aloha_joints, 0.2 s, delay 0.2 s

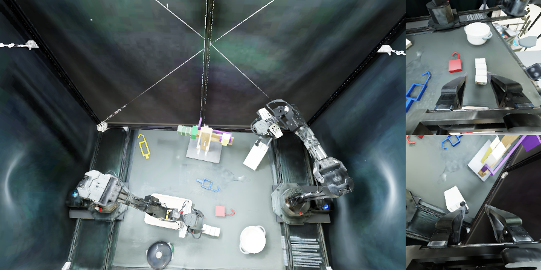R joints -70 -6 9 24 81 -106, 299 -269 238, -4 40 -91, 83 52 19, 48. L joints -15 13 38 -14 -20 11, -113 -16 74, -16 -84 -52, -98 19 -1, 48. Camera -205 21 1227, 44 -2 -90, 1 -100 3
[-0.262, 0.235, 0.661, -0.236, -0.352, 0.194, 0.77, -1.230, -0.109, 0.153, 0.425, 1.417, -1.847, 0.77]

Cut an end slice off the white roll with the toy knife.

[-0.280, 0.308, 0.650, -0.127, -0.436, 0.102, 0.77, -1.386, 0.025, 0.124, 0.401, 1.566, -2.169, 0.77]
